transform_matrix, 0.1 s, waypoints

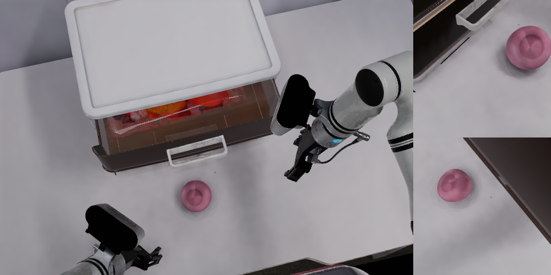R 361 -167 147, 6 20 -98, 85 -52 -6, 63. L 286 156 60, 33 -34 -88, -72 -69 -1, 63. Camera 95 69 1068, 35 -8 -93, -23 -97 0
right matrix: 0.524 0.850 0.055 0.361 0.828 -0.524 0.201 -0.167 0.199 -0.060 -0.978 0.147; gripper: 0.063
left matrix: 0.610 -0.720 0.332 0.286 -0.636 -0.694 -0.337 0.156 0.473 -0.006 -0.881 0.060; gripper: 0.063

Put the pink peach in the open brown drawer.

left matrix: 0.610 -0.719 0.333 0.285 -0.635 -0.695 -0.338 0.156 0.475 -0.006 -0.880 0.060
